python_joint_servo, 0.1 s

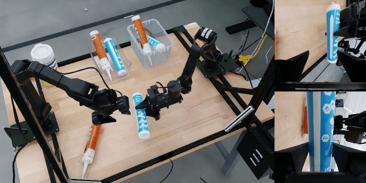R joints 29 122 58 53 34 96, -169 48 126, 10 98 -16, 3 15 99, 46. L joints -37 83 59 -30 -16 -104, -191 139 163, -14 -61 -78, -27 -74 62, 78. Camera -843 352 1225, 56 -25 -79, -40 -91 0
right.servo_j([0.510, 2.130, 1.011, 0.932, 0.599, 1.675])
right.gripper.move(0.046)
left.servo_j([-0.638, 1.449, 1.027, -0.531, -0.279, -1.809])
left.gripper.move(0.078)

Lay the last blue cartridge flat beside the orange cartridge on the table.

right.gripper.move(0.032)
left.servo_j([-0.599, 1.467, 1.035, -0.451, -0.252, -1.791])
